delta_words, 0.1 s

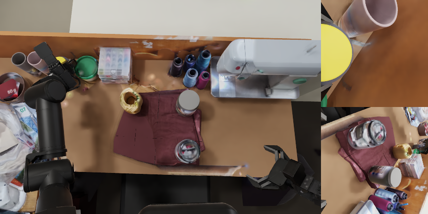R 308 776 -8, -62 65 44, 58 0 81, 107. L -425 919 382, -36 77 52, 82 0 57, 83. Camera 993, 0 98 22, 100 0 0

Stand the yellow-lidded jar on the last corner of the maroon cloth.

R right 0 tipaway 0 L up 35 near 12 tipaway 1 cw 1 close 41
